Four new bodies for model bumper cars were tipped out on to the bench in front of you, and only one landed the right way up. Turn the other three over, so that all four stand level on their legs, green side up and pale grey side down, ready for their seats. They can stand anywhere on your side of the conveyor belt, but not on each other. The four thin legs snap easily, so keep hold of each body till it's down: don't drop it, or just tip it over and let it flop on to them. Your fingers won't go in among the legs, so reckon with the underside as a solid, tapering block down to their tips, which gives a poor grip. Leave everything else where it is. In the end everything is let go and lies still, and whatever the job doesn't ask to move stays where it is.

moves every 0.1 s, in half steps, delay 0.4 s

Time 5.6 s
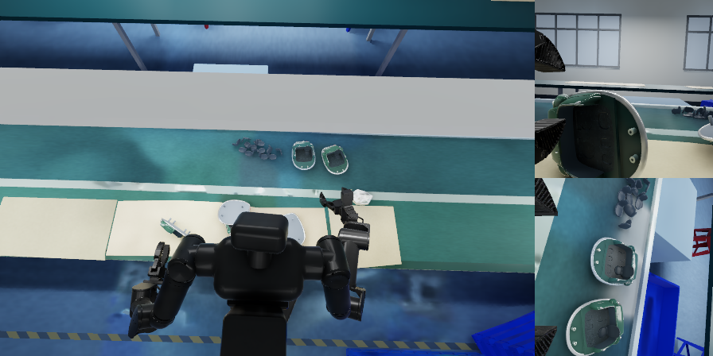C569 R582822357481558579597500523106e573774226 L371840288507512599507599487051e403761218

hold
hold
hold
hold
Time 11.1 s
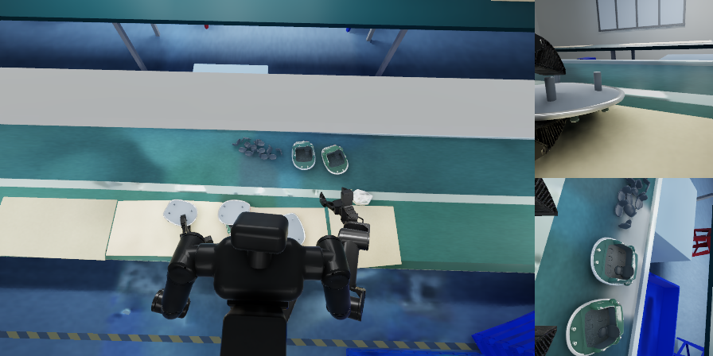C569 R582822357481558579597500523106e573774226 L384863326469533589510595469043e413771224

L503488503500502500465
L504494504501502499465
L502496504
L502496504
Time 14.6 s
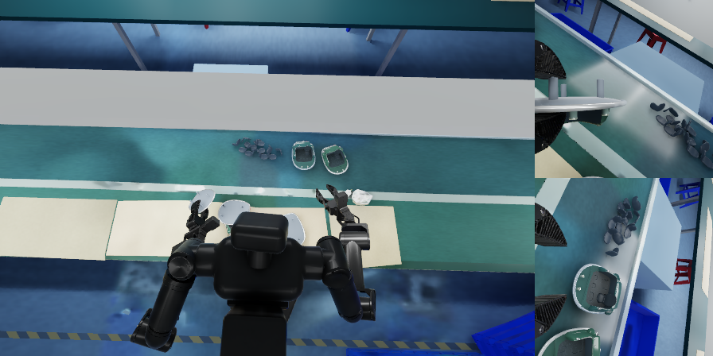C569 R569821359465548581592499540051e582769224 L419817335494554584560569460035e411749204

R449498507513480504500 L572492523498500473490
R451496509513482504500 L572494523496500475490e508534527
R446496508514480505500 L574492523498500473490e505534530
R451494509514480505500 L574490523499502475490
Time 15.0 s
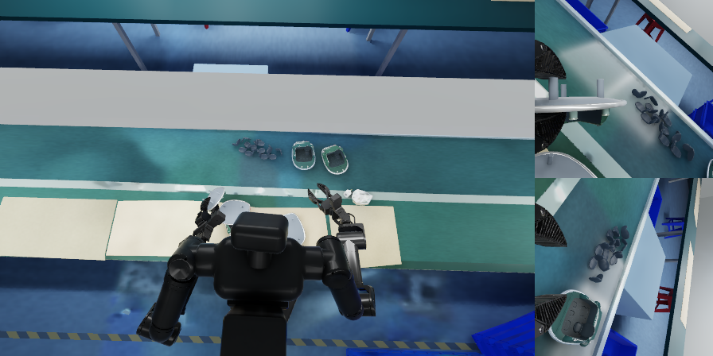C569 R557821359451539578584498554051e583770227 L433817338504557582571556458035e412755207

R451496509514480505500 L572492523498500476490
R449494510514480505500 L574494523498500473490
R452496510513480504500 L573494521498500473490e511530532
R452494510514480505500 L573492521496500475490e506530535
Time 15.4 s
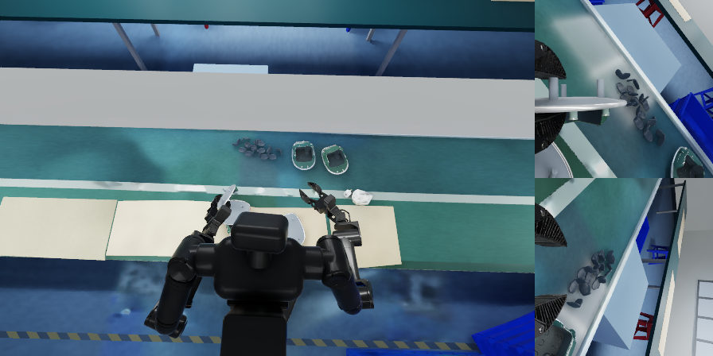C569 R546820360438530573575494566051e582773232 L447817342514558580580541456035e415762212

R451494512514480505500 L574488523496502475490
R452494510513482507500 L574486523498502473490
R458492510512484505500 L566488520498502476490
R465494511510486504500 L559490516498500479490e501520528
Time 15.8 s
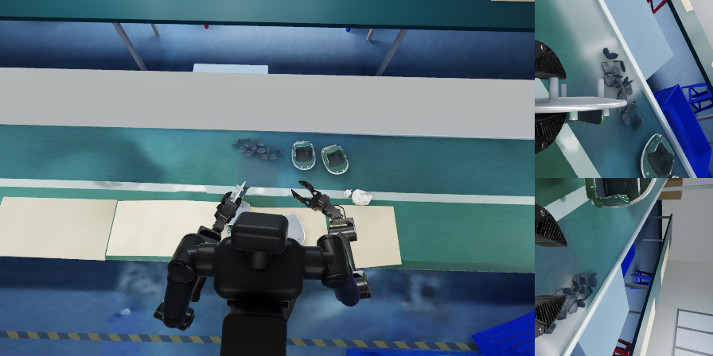C569 R534819360426521564563489577051e581777240 L461817346524557579587525456035e420768217

R474494511510488504500 L550490514498500482490e488516530
R481496509509492503500 L541490511499502486490
R486496509506494503500 L533490509500502489490
R490494507504496504500 L529490507501502490490e491508519
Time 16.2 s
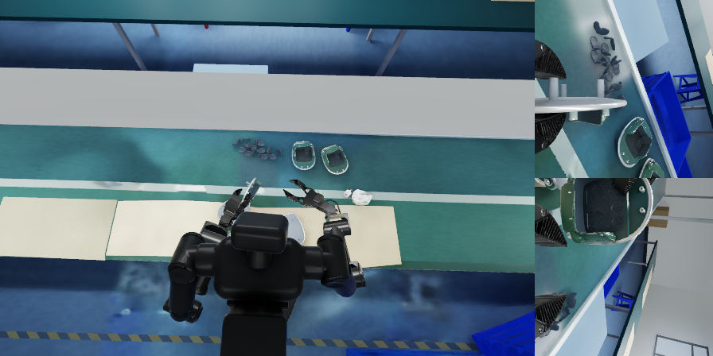C569 R524819361417513554552484584051e579780249 L474816349533554577589508456035e425773222

R495494509504498504500 L526492508501502490490e481506520
R496496507503498503500 L521492506501502493490
R496496507504498501500e513496515 L521490506501502493490
R496494507e513496515 L523490505501500493490
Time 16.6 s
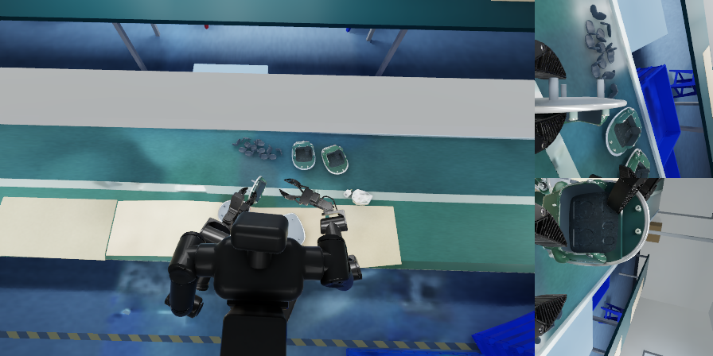C569 R518819361413509548545480587050e577782255 L480815351537552577590500456035e424776226

R497496506501498501500 L523492505500500492490e486506517
R500496506 L520492505501502493490e478504521
R506494508 L510492504
R509496505 L509492503
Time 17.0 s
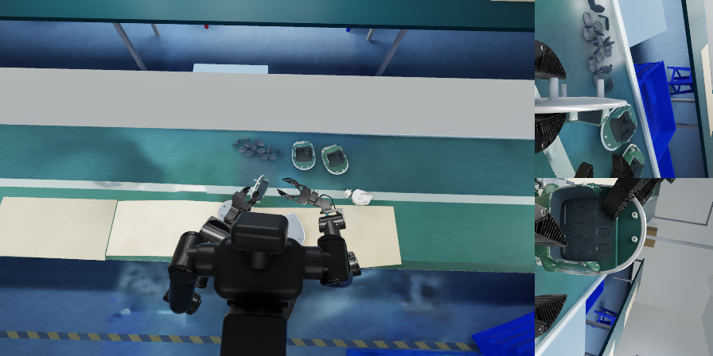C569 R515818362411507545543478588050e576782258 L483815352539551576590497456035e422776229

R509496505 L508492500
R509496505 L508492500
R509494505 L507492501
R507496504 L506494503
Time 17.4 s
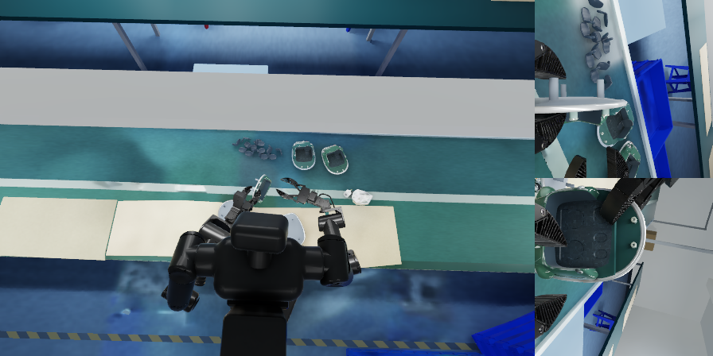C569 R514819362410507544541478588050e577782259 L485815353541550576590495456035e420777231

R504498501 L504494501
L503496500
hold
hold
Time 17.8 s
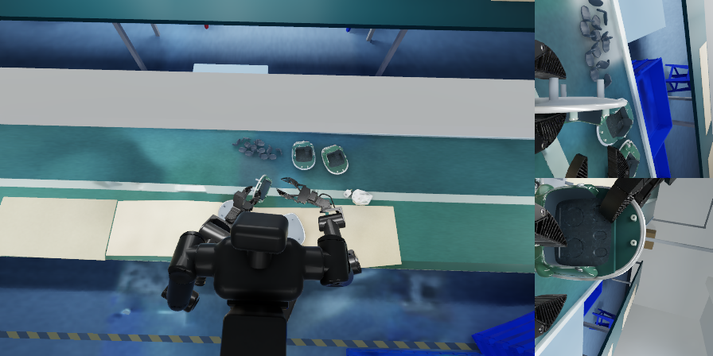C569 R515818362411507544542478588050e577782259 L486815353541550576589494455035e420777231

hold
R489500506
R475502512
R460502520503498500500
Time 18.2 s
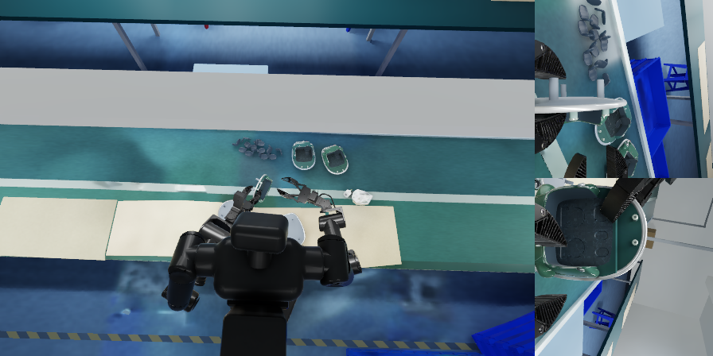C569 R515818362411506545542478588050e577782260 L486814353542549576589494455035e420777231

R457502523
R461500521
R468500517
R474500514e505498518
R479500511e509496517
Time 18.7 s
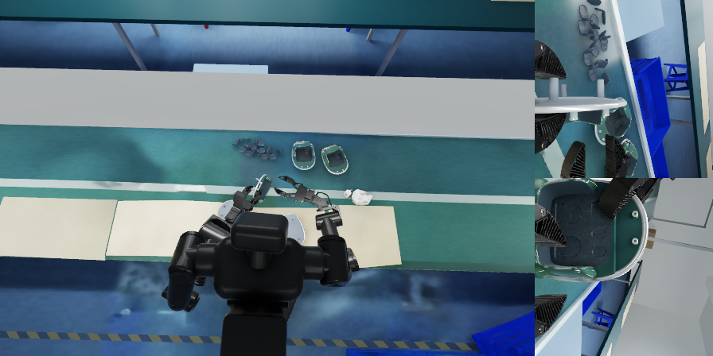C569 R510818365411506544542477588050e575782262 L486814353542549576589494455035e420777231

R483504506
R485504508
R489502506
R489500506500500500460
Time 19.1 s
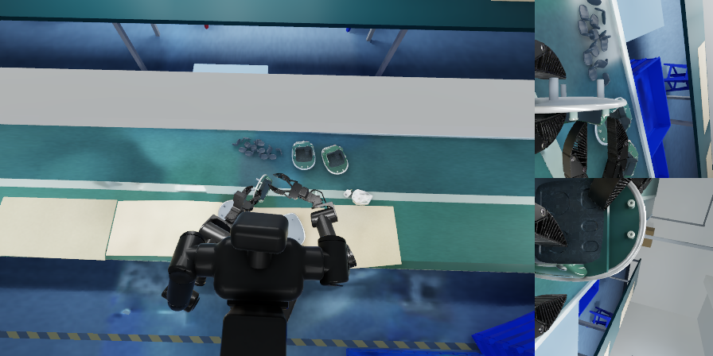C569 R504818368411506545543477588050e573783265 L486814353542549576589494455035e420777231

R488502508500500500460e508496512
R488502508500500500460e510496512
R493502502500500497477
R494502500499500499484
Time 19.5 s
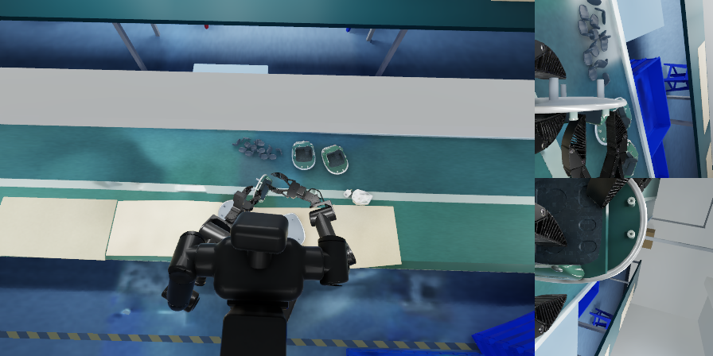C569 R501819369411506544542477588046e573783267 L486814353542549576589494455035e420777231

R496502499500498500484
R496502499500498500484
R496502499
R496502499
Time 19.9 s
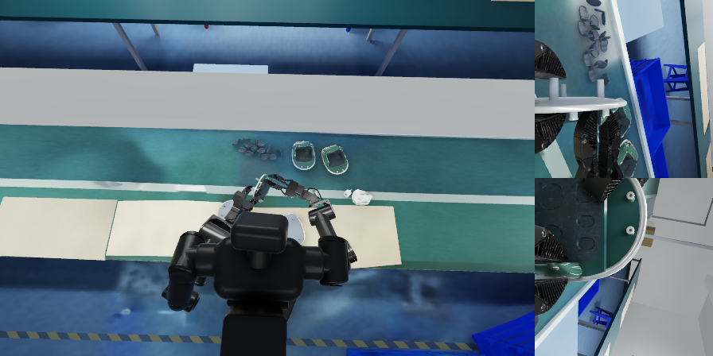C569 R500818370411506545543477587017e574782268 L486814353541549577589494456035e420777231

R496502499
R497502500
hold
hold
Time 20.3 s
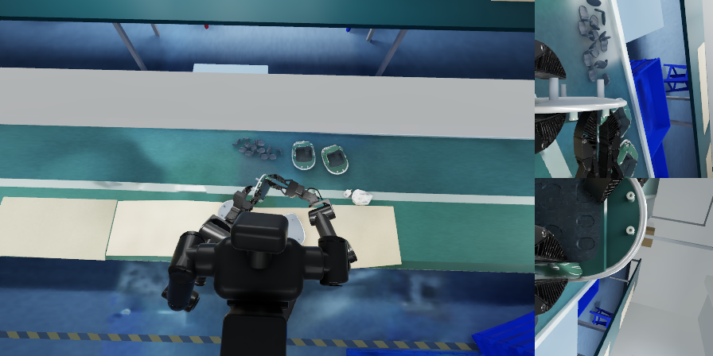C569 R500818370411506545543477588017e574782268 L486814353541549577589494456035e420777231

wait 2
L503500500499500499528
L503500500499500499528
L499500501500500500524
R503490506 L487510502499498504510
R504490504 L487510502
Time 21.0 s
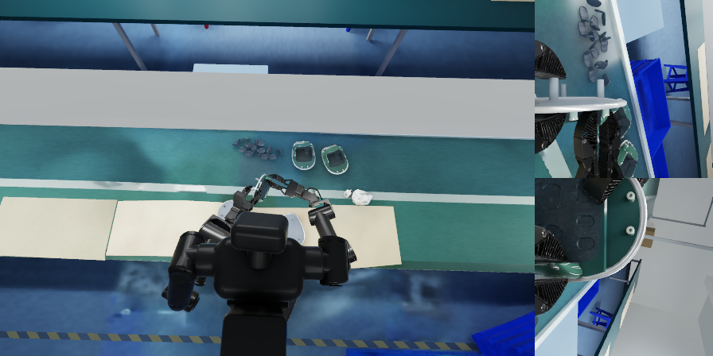C569 R500819370411506545542477588017e573782269 L486814353541549576589494455036e420777231

R504494504 L490506502
R503496503 L494504503
L497504500
L493496490
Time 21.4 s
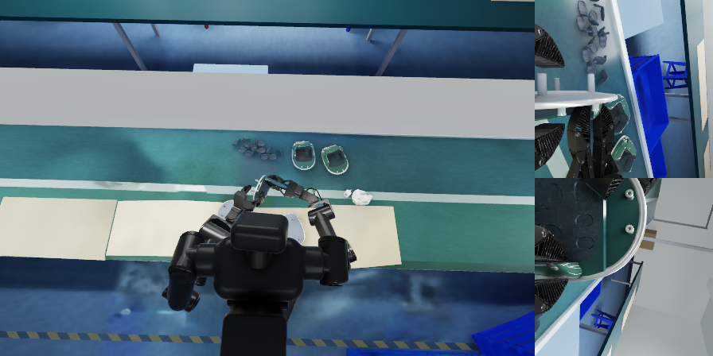C569 R499820370410507544542478588017e573782269 L487813353543549576589493455061e421777231

L488488481
L480476462
L473468447e456460456
L482480461e464470472
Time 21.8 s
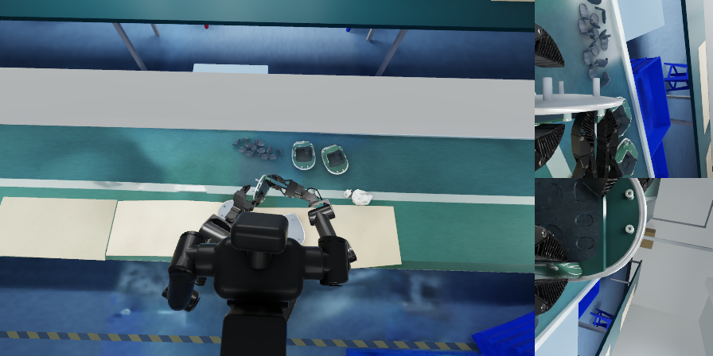C569 R499819370411506544542477588017e573782269 L486814353542549576589494455061e420777230

R513506495500498494490 L483480462
R525512491500494489490e534488502 L477470451
R524510489501494490490e531488502 L480474457
R533516485502492483490 L485484467
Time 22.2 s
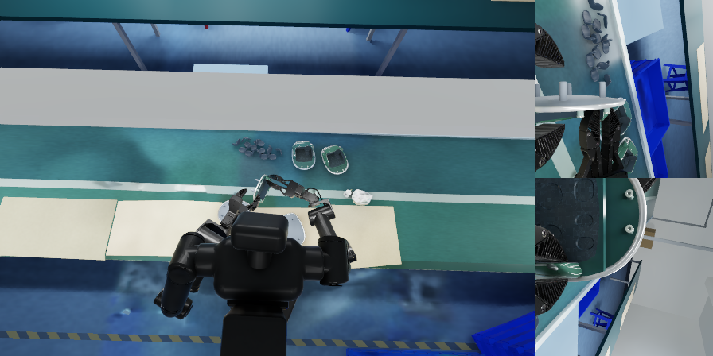C569 R500819370411506544542477588017e574782269 L482809346541550576589494455061e415772224

R549520477502486477490 L486484471
R545520481499490480490 L491488478
R545522484501490479490 L497496489
R553524475502486474490 L501500496
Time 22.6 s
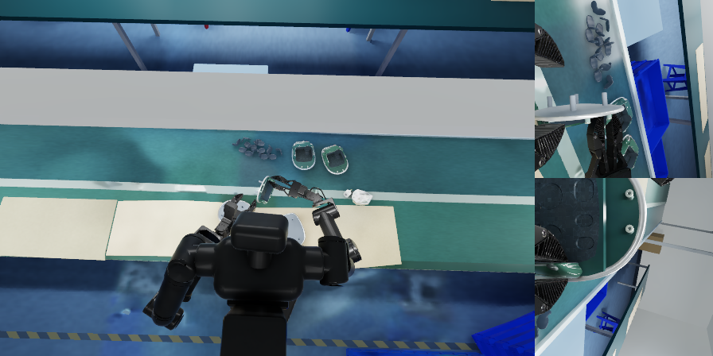C569 R504821369410512542538475589017e579781269 L478804338542549576589494455061e410764217

R553524481502490477490
R550520484501490479490
R556526475499486475490
R553522481502490477490
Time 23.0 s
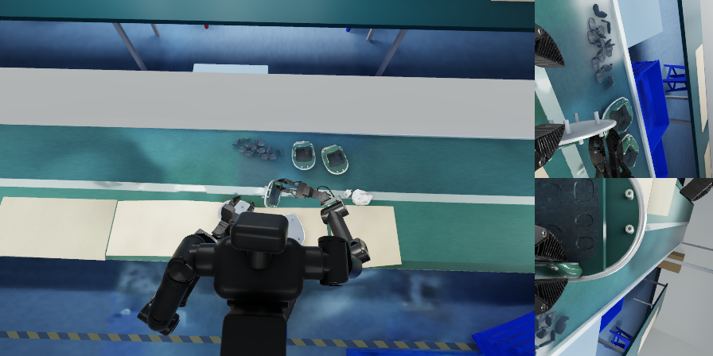C569 R514825364410526534526469592017e587777269 L476802335541550576589494455061e408760214

R550520484502490477490
R557524477501486476490
R553524481499488477490 Le489498506
R553522484502490477490 Le489498506
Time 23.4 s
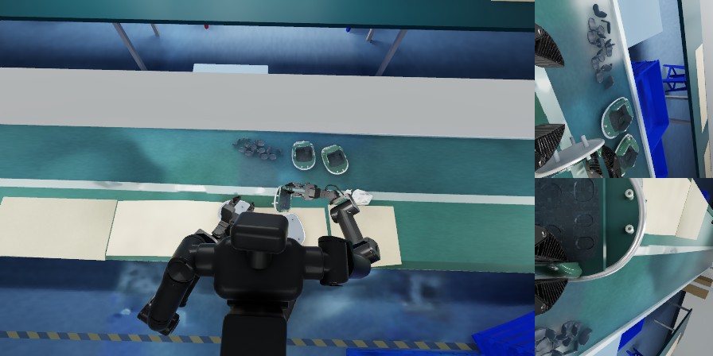C569 R525830360413540527513465593017e594772269 L476802335541550576589494455061e408760214

R559526478502488474490
R552524480499488477490
R552524480499488477490
R560524479502486474490
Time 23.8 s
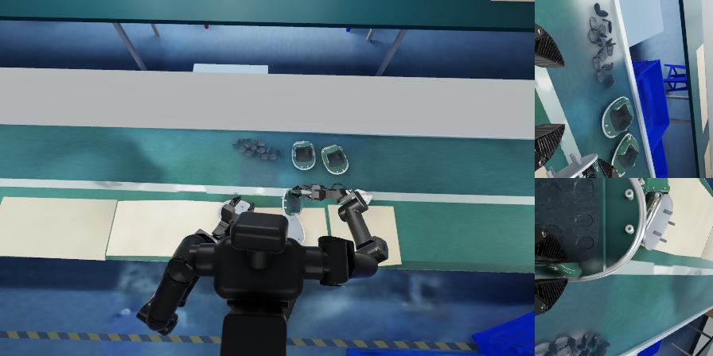C569 R536835357418554521500463593017e600768269 L476802334542550576589493455061e407760214

R555522482499490477490
R552522483499490477490
R560526477500486473490
R554522480502488477490
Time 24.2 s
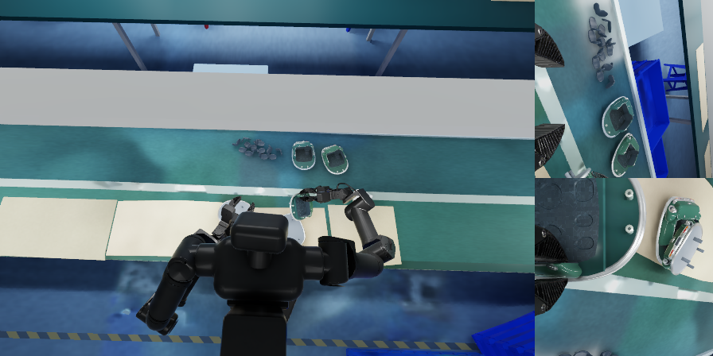C569 R547840352427567514485464592017e604764269 L476802335542550576589494455061e407760215

R553520481501490479490
R560526477499488475490
R554524480499490477490
R553522481501488479490 Le489498506
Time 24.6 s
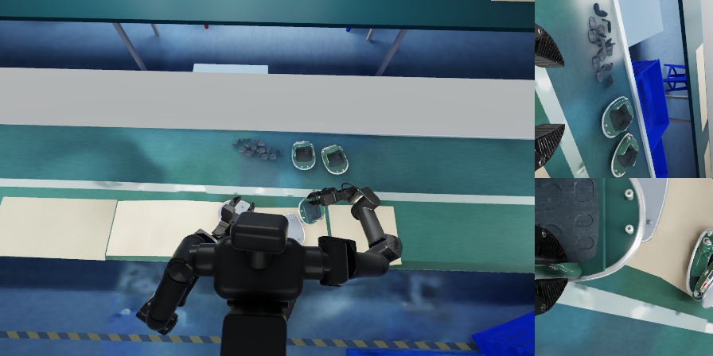C569 R558844348438578509472467590017e608760270 L476802335542550576589494455061e407760215

R561526478500486473490 Le488498508
R557522480501490476490
R554520480501490479490
R563528474499488475490e505494491
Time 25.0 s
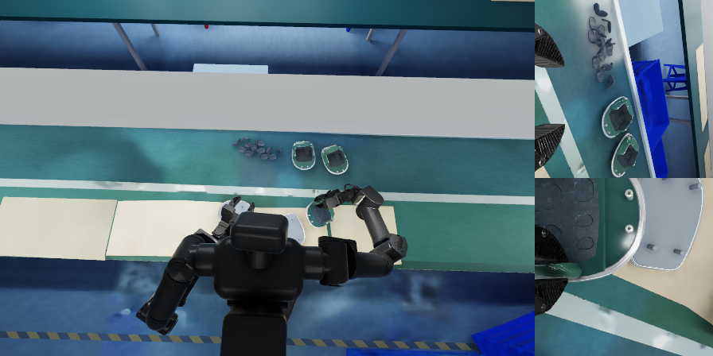C569 R569849345450587505460472587017e611756269 L476802335542550576589494455061e406760215

R557524477499490477490e504496493
R554522480499490477490
R564524478500488473490
R559522478501490476490
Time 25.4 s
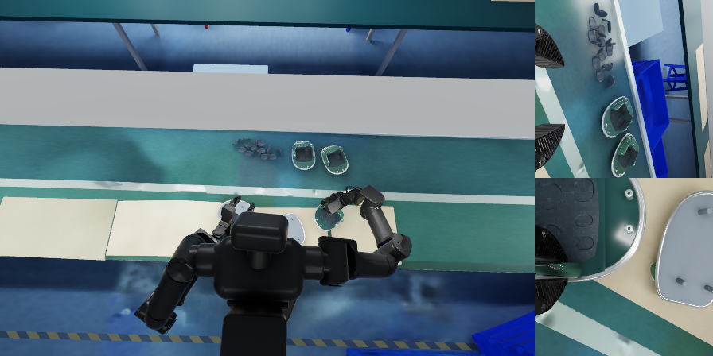C569 R580853341465594502448478583017e613753269 L476802335542550576589494455061e405760216

R550524478499490480490
R549524480499490480490
R549522480499492480490
R536516487499496486490
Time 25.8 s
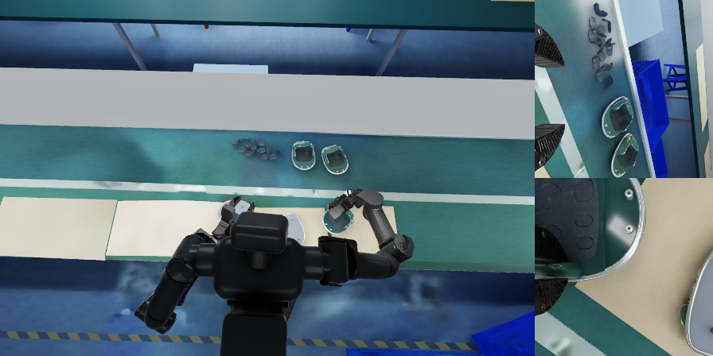C569 R592858337481598501439487578017e614752268 L476802335542550576589494455061e405760216

R525518488498496490490 Le489498506
R524520489498496490490 Le488498508
R521518492500498492490
R518514495501500493490
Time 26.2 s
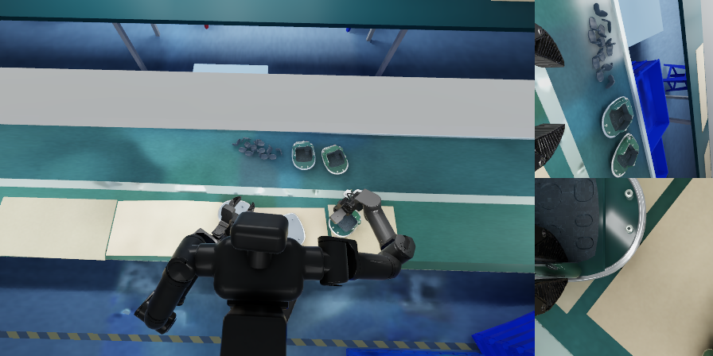C569 R600862334493600501433494574017e615751267 L476802335542550576589494455061e405760216

R518514495500500494490
R515512492
R513512495498498496490
R511512500
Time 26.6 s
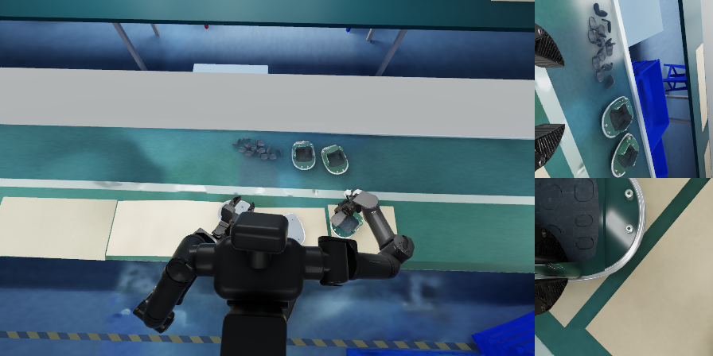C569 R602865333497600501431497572017e614752267 L476802335542550576589494455061e404760217

R510514498
R510510498
R510508498
R510508495
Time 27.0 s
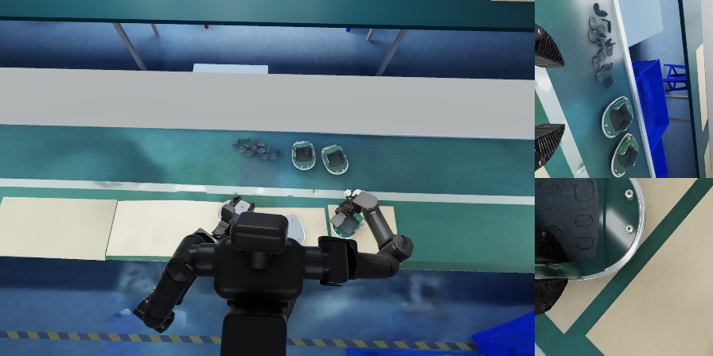C569 R604867332498600500430499572017e614753268 L476802335542550576589494455061e404760217

R510506495
R510506495
R510506495
R510506495
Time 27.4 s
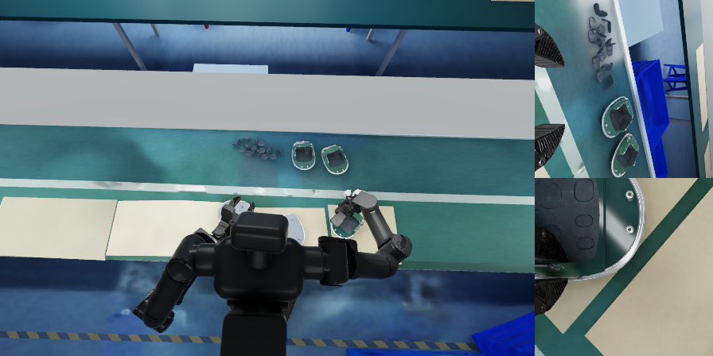C569 R603867333498600500430498571017e613753268 L476802335542550576589494455061e404760217

R510506495
R510506495
R510506495
R510506495
R510506495
R510506495
R508506497500502497528
R506504497500500497528
R503490497499500499524
R498476496499500501510
R498456493503498503533
R495446487504498504531
R479458467512496511523
R464476450518496519508
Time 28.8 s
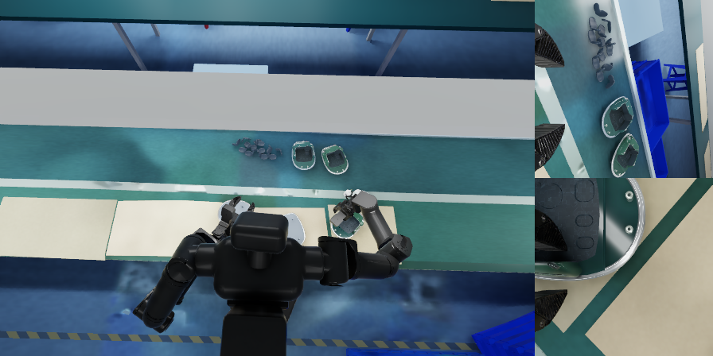C569 R603866333498600500430498572042e614752267 L476802335542550576589494455061e404760217

R459494429516494521500
R459502429516494521500
R471506440509494514500
R471508440509494514500
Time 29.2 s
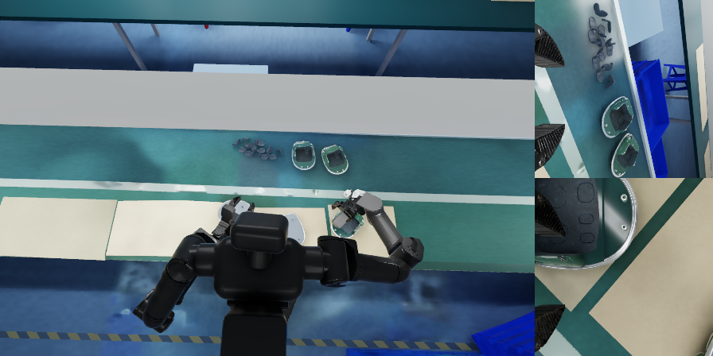C569 R599856331489599509430486570072e620742262 L476802335542550576589494455061e404760217

R461504445519496521500
R471506443510496515500
R469508436509494514500
R460502446518494519500
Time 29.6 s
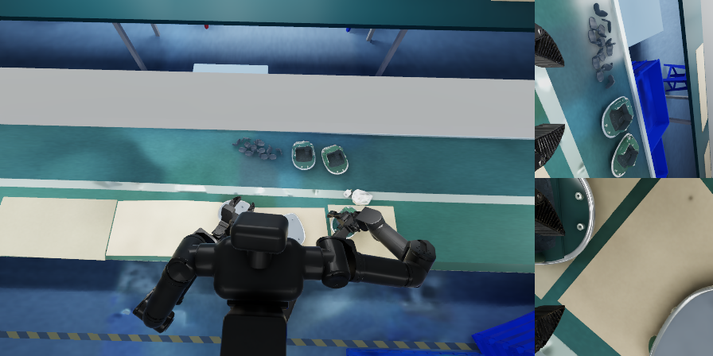C569 R590855321474594521432467565073e625729258 L476802335542550576589494455061e404760217

R468508440510496515500
R468508443512496517500
R458504445518494522500
R471508449510498515500
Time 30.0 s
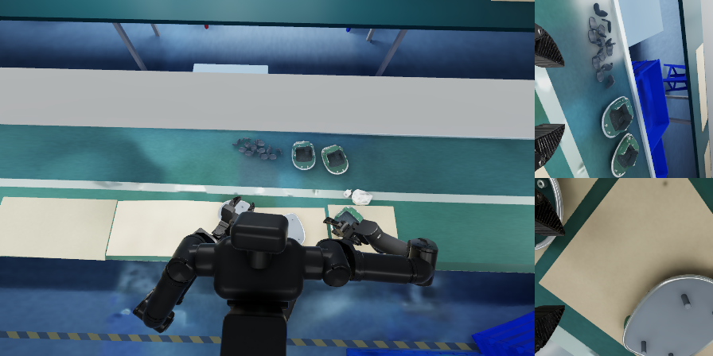C569 R582855314460586533436449557073e626723259 L476802335542550576589494455061e404760217

R471506451512498514500
R461502450519496521500
R470508447512498517500
R469508457513498515500
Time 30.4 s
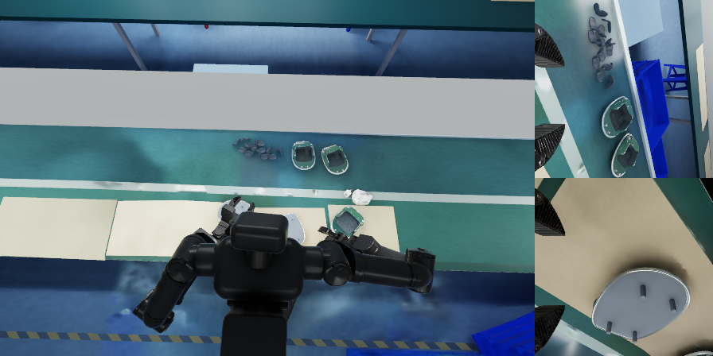C569 R573855303447575540443434548073e625727253 L476802335542550576589494455061e404760217

R463504463519496521500
R469510463512498517500
R475518482510500510500
R473518497512498511500
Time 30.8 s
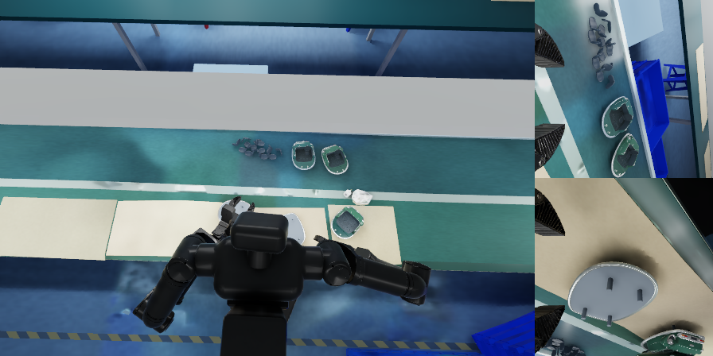C569 R566855295437562547451421538073e622733244 L476802335542550576589494455061e404760217

R473518497509498511500
R482516502507498507500
R492510500
R494510503501500501500
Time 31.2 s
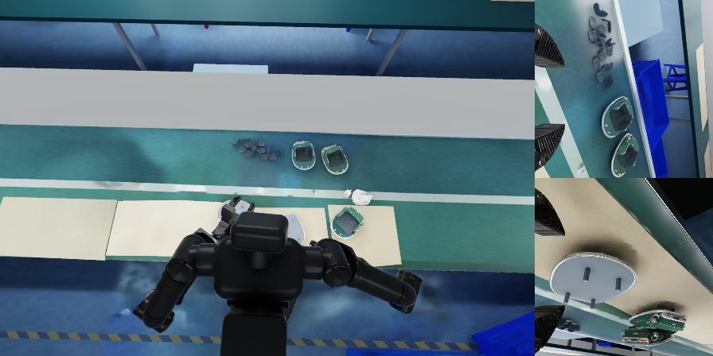C569 R559856289429549551461413529073e616741237 L476802335542550576589494455061e404760217

R493512504503500503500
R489512503
R492512503503498500500
R492512503504498501500
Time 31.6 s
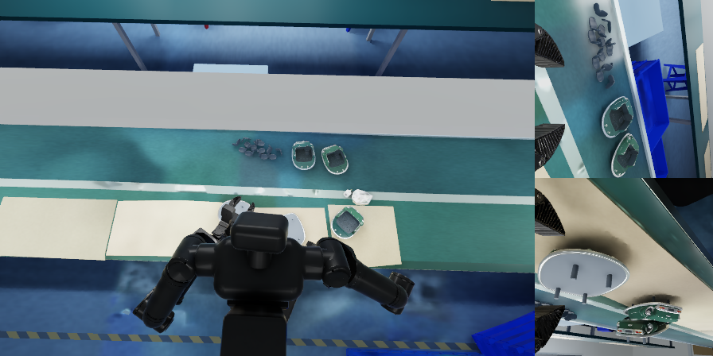C569 R555858289426543553465409524073e612748236 L476802335542550576589494455061e404760217

R493512504
R496508502
R501504499
R503504497
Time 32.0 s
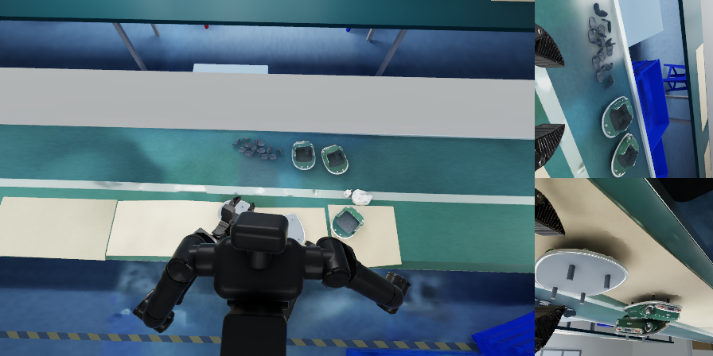C569 R553860291425540553467408522073e610751236 L476802335542550576589494455061e404760217

R501504496
hold
hold
hold
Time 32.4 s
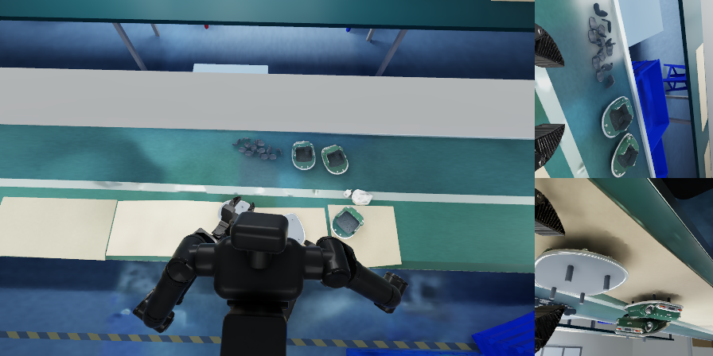C569 R552861291425539554468408521073e609753236 L476802335542550576589494455061e404760217

hold
R493504507
R485508513
R471512525
R463518531
R459516535
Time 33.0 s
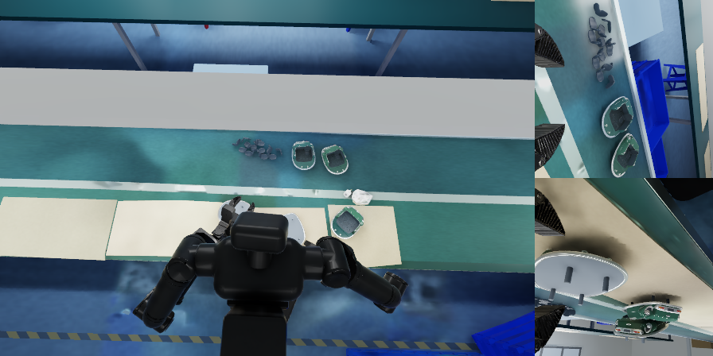C569 R552861291425539554467408522073e609753236 L476802335542550576589494455061e404760217

R459514533
R461508530
R464504527
R471500522
